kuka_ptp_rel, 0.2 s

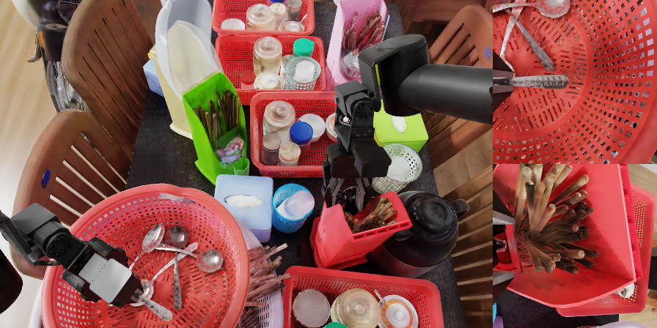R joints -89 -36 129 -58 -24 -65 75, 361 -238 185, -54 13 -83, 25 97 -1, 48. L joints -76 64 -97 -111 6 -7 -71, 318 189 197, -29 -27 -92, -66 75 -2, 8. Camera 142 35 880, 46 -14 -88, -30 -95 0

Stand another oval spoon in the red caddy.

R: GRIP(48.6)
L: PTP_REL {A1 -0.02, A2 0.11, A3 -0.02, A4 -0.05, A5 0.01, A6 -0.06, A7 -0.03}
L: GRIP(0.0)
